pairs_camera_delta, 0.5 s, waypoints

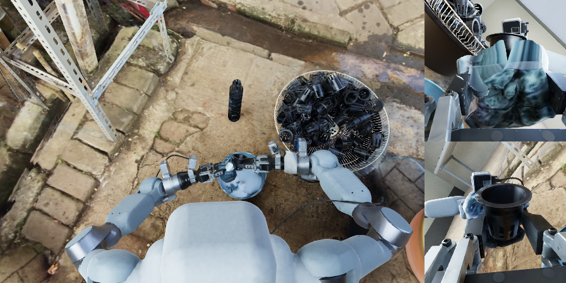R 102 81 1340, -98 2 18, 16 -31 94, 39. L 60 92 1344, 95 -30 -4, 5 28 -96, 64. Camera 1545, -2 -36 -93

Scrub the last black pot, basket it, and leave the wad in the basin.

R: position x=-2 y=+5 z=+2 rotation rx=+0.4 ry=-0.4 rz=+0.4 grip=-39 | L: position x=+2 y=-16 z=-7 rotation rx=-0.2 ry=+0.1 rz=+0.7 grip=-11
